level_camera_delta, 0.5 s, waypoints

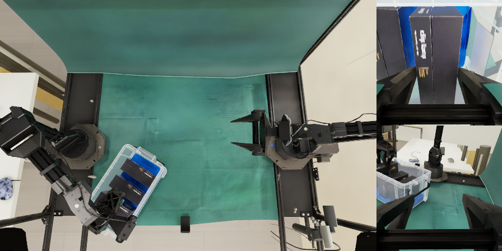R 150 755 171, -100 0 0, 0 -15 99, 65. L -291 913 -82, -2 100 1, -51 0 -86, 51. Camera 1058, -1 97 25, 100 1 0

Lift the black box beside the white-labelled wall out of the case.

R500500500 L510357501496498495459
